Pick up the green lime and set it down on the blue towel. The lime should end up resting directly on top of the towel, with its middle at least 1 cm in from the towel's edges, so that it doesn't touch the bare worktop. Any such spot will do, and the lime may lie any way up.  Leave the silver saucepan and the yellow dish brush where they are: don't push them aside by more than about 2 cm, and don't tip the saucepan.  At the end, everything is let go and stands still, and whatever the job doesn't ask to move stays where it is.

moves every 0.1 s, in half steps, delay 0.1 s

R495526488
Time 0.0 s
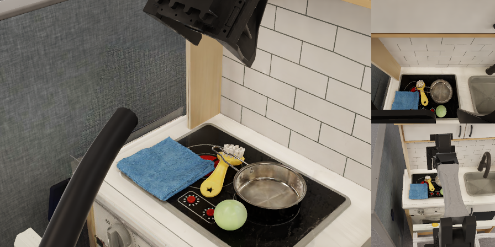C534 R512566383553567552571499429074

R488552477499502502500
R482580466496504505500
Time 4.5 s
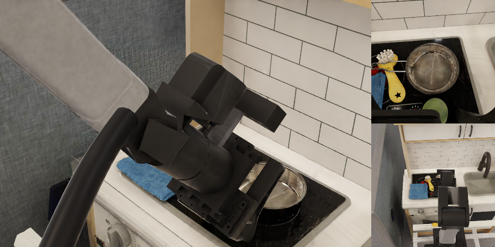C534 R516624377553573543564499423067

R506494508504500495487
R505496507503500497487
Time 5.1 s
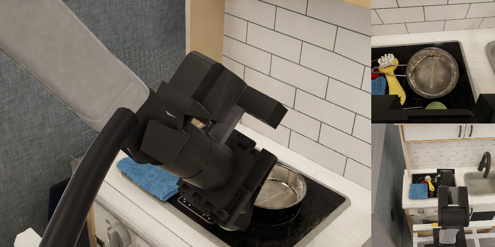C534 R517623378554571545564499423039

R500498503500500500487
R502498501500500500487
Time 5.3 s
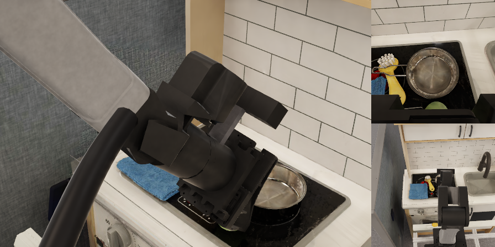C534 R517623378554571545564499423038

R500498500500500500493
R499498502500500500493
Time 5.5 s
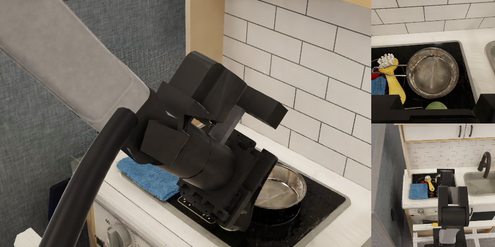C534 R517623378554571545564499423037

R497476503500500500493
R495454503
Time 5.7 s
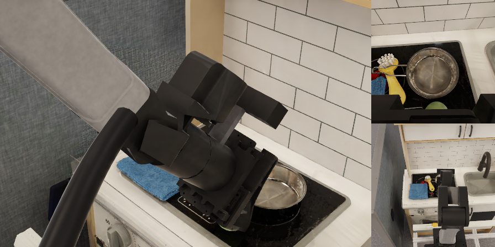C534 R517623378554571545564499423037

R485422511
R479394519
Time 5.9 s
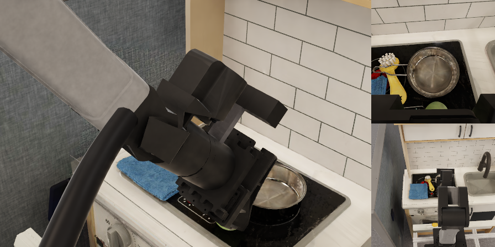C534 R516622378553572544564500423037

R483412514
R489450498
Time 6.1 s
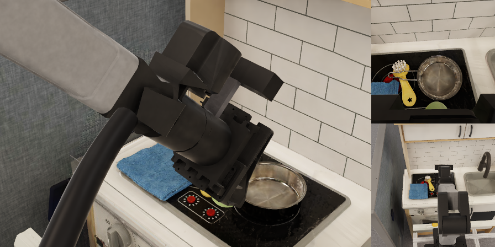C534 R515613382553569548566501425037

R490492478490508505490
R489504472488508505490
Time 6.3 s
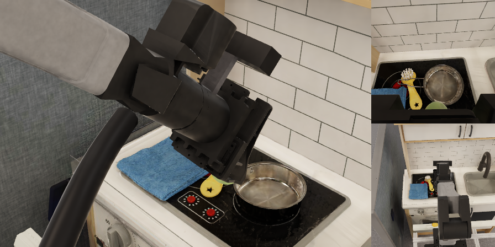C534 R515609383554568549566502425037

R496498480492506501490
R499494486494506500490
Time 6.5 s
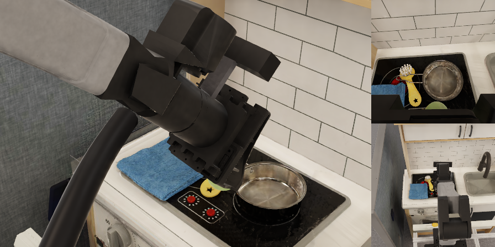C534 R514610382553571547566501424037

R501490490
R501488496
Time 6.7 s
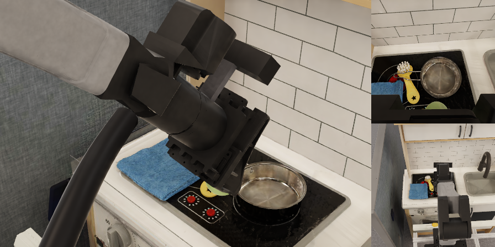C534 R513611380553572545565500424037

R504484501
R506486505
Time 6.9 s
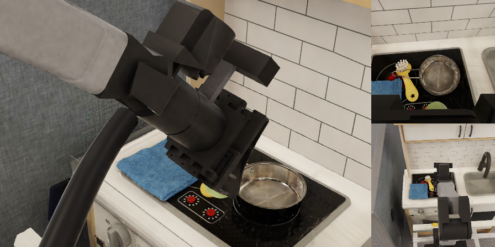C534 R513611380553573544564500423037

R505492504
R502498504
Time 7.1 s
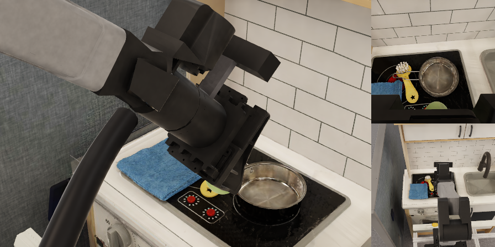C534 R514609380554572544564500423037

hold
hold
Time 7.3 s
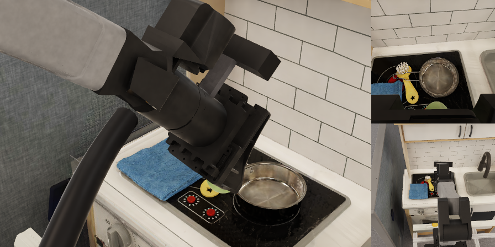C534 R514609380554572544564500423037

R486498522500494500490
R472494545500490500490
R458494564500486500490
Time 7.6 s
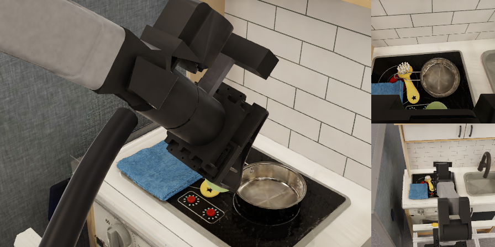C534 R513609382554571545565499424037

R454500572499484502490
R461510558495488503490
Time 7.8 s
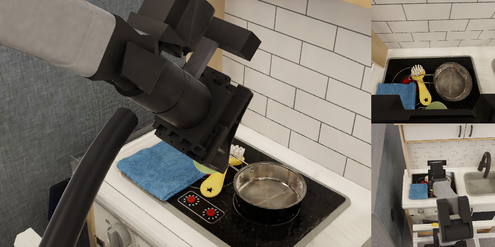C534 R509606388552569550570500428037

R459526554492488506490
R459534554489488507490
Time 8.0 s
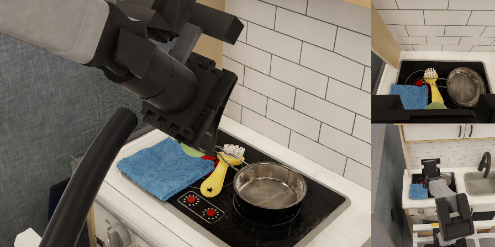C534 R505605395549569553573500432037

R459536554489488507490
R464546548492490506490
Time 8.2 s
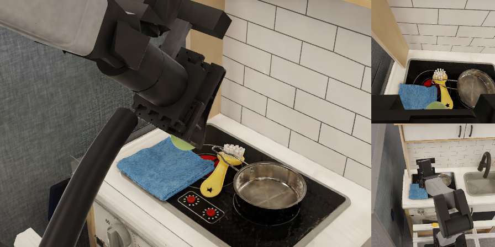C534 R501607400546570554576500435037

R474550536493492505490
R485552527495496503490
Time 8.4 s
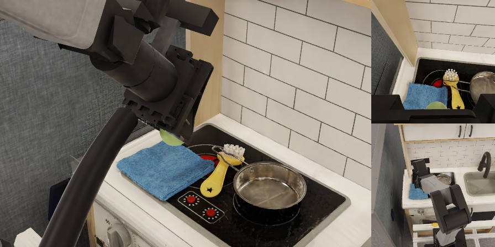C534 R498609403543572555579500438037

R491544526497496500490
R496530526
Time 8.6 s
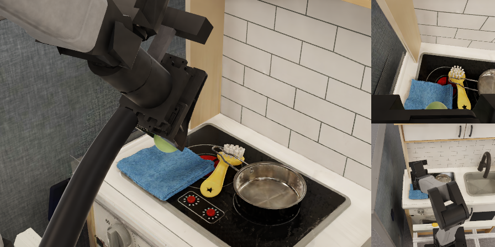C534 R496612405541574553580499440037

R500528521
R504530517
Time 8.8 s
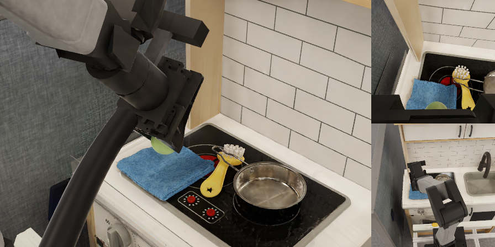C534 R495614406540574554581499441037

R505534512
R503538508
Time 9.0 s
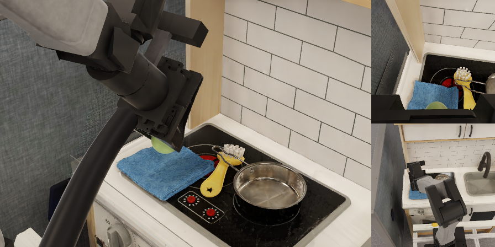C534 R495614407541573554580499441037

R502540504
R500544500
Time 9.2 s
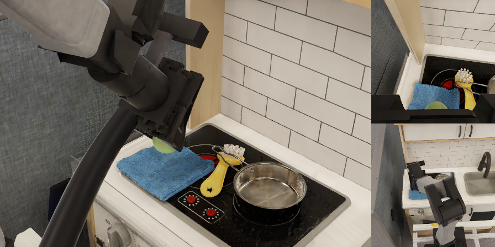C534 R495615408541573555580499441037

R498542496
R497542492
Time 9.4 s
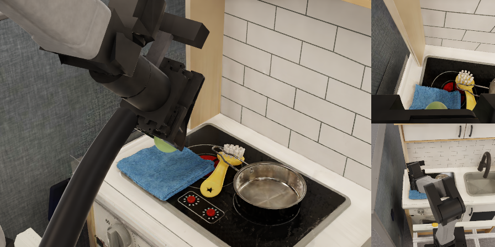C534 R496615409542572556580500440037

R495540488
R493540486
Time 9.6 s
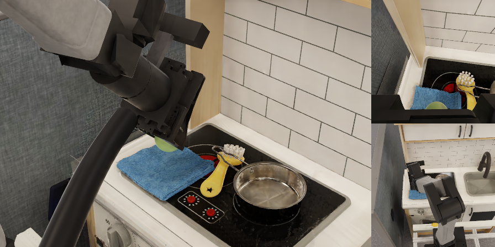C534 R496615410542571556580500440037

R493540486495500503490
R493540486495500503490
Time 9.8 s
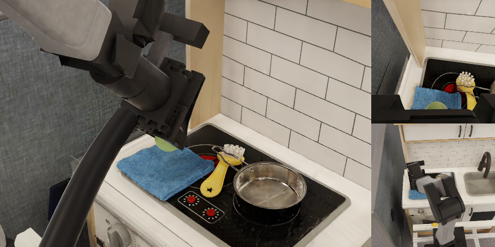C534 R496616410542571556580500440037

R493534486495500503490
R498520493
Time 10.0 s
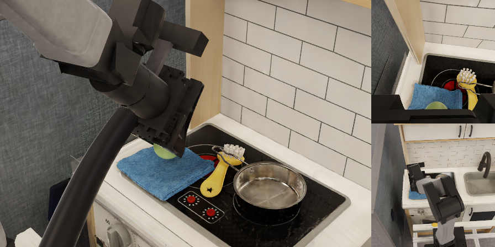C534 R495619408541573555580499440037

R502504501
R503496505
